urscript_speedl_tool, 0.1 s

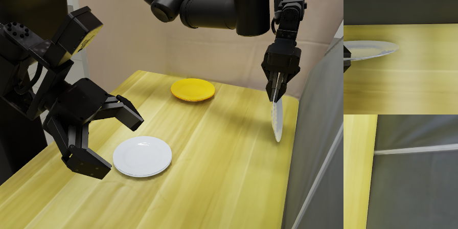R -55 291 346, 78 58 -25, -28 -4 -96, 107. L 262 398 702, 0 100 -1, -92 0 38, 3. Camera 524, 0 55 84, 100 0 0

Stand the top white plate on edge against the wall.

speedl(in_tool([0.000, 0.000, 0.000, 0.00, 0.00, 0.00]), a=5) # right
rq_move(0) # right
speedl(in_tool([0.013, -0.006, -0.004, 0.00, 0.00, 0.00]), a=5) # left
rq_move(214) # left
